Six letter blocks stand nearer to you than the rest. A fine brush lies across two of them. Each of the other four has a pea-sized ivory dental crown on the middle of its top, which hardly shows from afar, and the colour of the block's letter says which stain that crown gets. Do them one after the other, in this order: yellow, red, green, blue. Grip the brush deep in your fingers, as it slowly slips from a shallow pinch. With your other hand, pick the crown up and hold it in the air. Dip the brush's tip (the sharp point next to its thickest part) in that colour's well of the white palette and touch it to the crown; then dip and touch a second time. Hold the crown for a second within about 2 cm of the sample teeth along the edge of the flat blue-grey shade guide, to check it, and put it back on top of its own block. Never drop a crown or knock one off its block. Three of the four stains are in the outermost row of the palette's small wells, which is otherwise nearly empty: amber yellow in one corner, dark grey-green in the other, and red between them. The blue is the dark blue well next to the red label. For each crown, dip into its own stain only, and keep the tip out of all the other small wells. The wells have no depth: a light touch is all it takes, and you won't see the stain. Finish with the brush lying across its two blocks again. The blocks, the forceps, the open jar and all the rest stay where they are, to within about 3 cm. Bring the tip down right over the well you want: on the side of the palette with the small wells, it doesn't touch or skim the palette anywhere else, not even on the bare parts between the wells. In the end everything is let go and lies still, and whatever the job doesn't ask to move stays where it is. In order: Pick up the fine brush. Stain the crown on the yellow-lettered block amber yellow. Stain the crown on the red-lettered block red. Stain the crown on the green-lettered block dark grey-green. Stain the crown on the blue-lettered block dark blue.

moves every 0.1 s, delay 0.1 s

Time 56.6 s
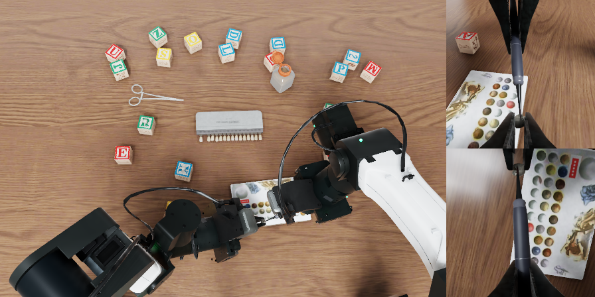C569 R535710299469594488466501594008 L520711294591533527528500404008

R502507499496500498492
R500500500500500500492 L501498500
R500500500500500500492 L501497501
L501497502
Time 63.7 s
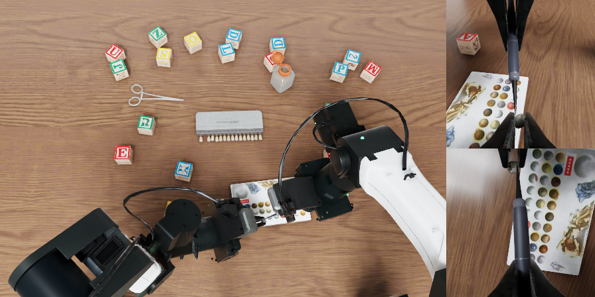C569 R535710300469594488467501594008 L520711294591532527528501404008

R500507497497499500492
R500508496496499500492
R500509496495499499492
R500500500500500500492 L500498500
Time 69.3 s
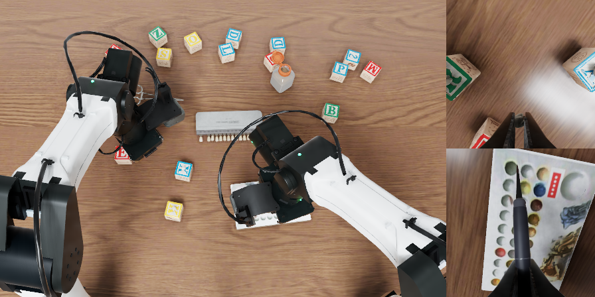C569 R525717303491600501465496594008 L466712334519598510558497419008

L458510501498505510492
L473519501499504507492
L485518500500503504492
L490517498
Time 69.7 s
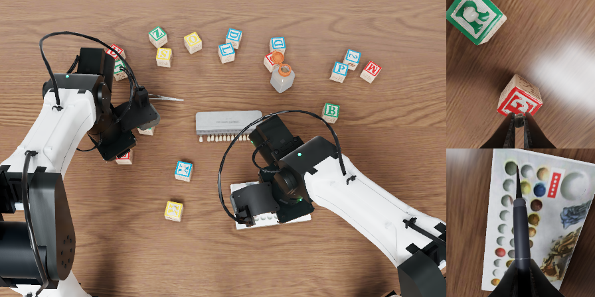C569 R525717303491600501465496594008 L451715333507600506556500417008

L496511498
L501506498
L501503499
L499502499
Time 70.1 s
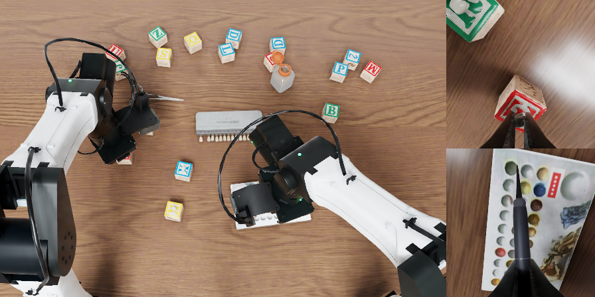C569 R525717303491600501465496594008 L450717332506600505555501416008

L499502499
hold
hold
hold
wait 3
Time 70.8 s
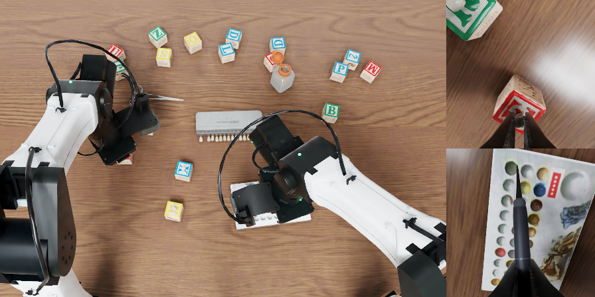C569 R525717303491600501465496594008 L450718332506600505555501416008

hold
L500499501500500500534
L500499501500500500534
L500499501500500500523
hold
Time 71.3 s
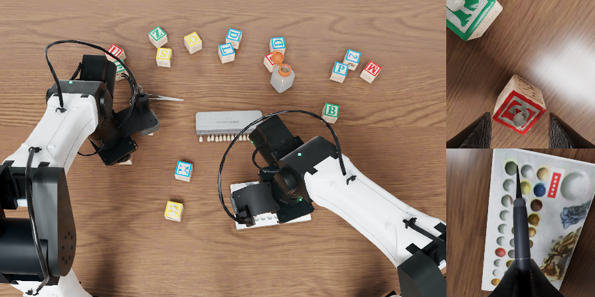C569 R525717303491600501465496594008 L450718332506600505555501416041

hold
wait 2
L500479505504500499500
L500458510508500499500
L504460518506500499500
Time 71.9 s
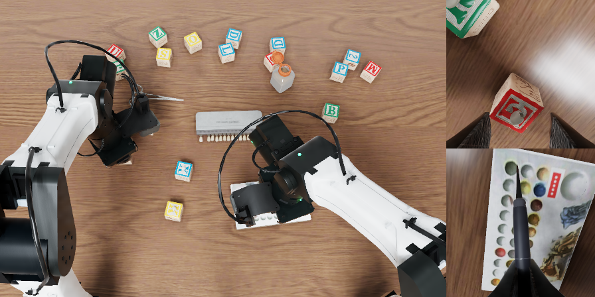C569 R525717303491600501465496594008 L450718331506600503555499416042

L508466527504500499500
L513480534
L518493537
L516500530
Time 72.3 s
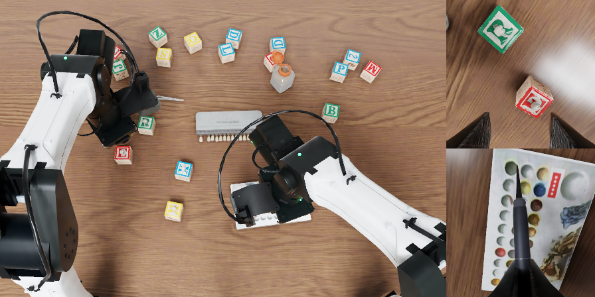C569 R525717303491600501465496594008 L451708338506600506555502417042

L512498523
L507501512
L505507505
L504507501
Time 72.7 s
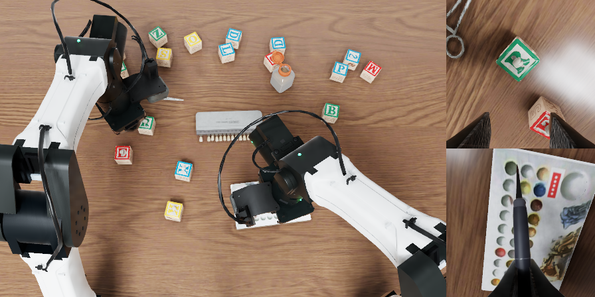C569 R525717303491600501465496594008 L455709345506600505555501417042

L503507498
L503506497
L503506497
L503505498
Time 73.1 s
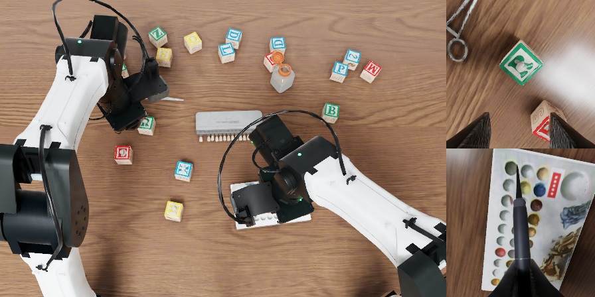C569 R525717303491600501465496594008 L455709346506600506555502417042

L502504498
L501502499
hold
hold
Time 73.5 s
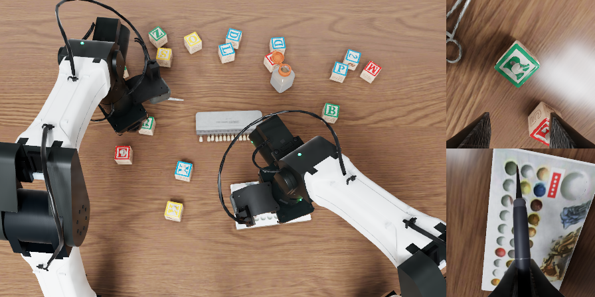C569 R525717303491600501465496594008 L456711345506600505555501417042

hold
L504497509502500500500
L508495518505500499500
L513500523505500499500
L516503526505500499500
L512510514501499500500
